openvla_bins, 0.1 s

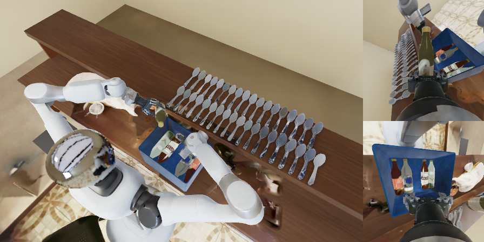R 6 136 1174, -23 10 97, -71 -70 -10, 101. L -123 -53 1146, 75 41 52, -61 73 31, 62. Camera 1373, 0 -51 -86

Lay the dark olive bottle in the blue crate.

140 139 118 130 126 141 255 130 140 129 139 127 145 52
